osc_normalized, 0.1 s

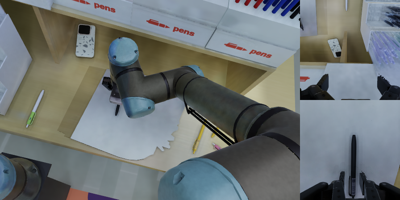R 365 45 40, 9 0 -100, 1 100 0, 29. L 382 348 423, 48 -1 -88, 4 100 0, 87. Camera 0 0 866, 40 -7 -91, 17 -97 15

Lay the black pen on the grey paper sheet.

[-0.011, 0.000, -0.018, 0.002, 0.025, 0.000, 0.15, 0.000, 0.000, 0.000, 0.000, 0.000, 0.000, -1.00]
